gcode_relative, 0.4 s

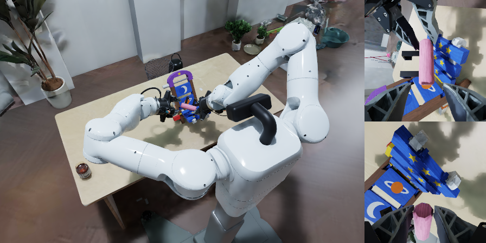R 433 -49 170, 58 21 -79, -69 64 -34, 25. L 471 22 185, 18 -82 -55, -42 44 -79, 41. Camera -277 364 1099, 56 -27 -78, -43 -90 0

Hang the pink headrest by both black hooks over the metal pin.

T1 G91 G1 X0.0 Y0.0 Z0.0 A0.0 B0.0 C0.0 S0.0
T2 G91 G1 X2.3 Y-10.1 Z-5.8 A0.0 B0.0 C0.0 S39.6
